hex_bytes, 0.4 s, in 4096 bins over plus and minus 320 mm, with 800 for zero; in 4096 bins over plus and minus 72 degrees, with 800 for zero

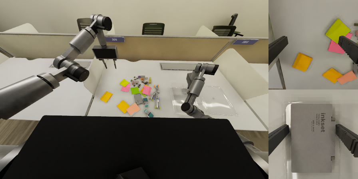R 534 619 378, 38 92 -3, -9 0 -100, 69. L -201 445 514, 0 100 0, 100 0 -2, 75. Base. Head 0 58. Camera 637, 0 84 54, 100 0 0

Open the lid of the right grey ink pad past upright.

8138097B17F57EE7F34898008008008008008002FE800800800800800
